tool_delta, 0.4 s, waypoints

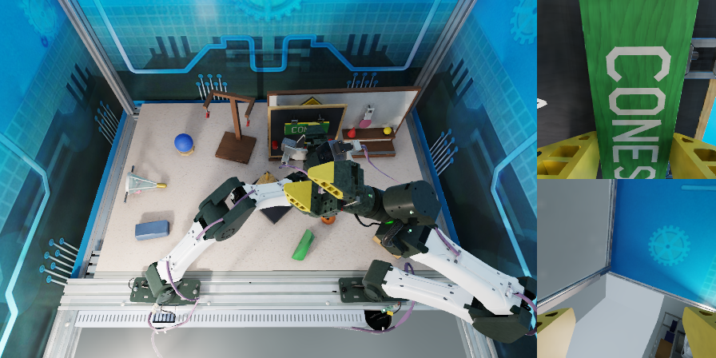R 51 436 243, -89 -46 5, -45 88 15, 74. L 128 745 601, -6 -5 100, 0 -100 -5, 45. Camera 961, -1 87 50, 100 1 0

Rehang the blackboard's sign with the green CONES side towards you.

R500500500500500500501 L500498501500500501489
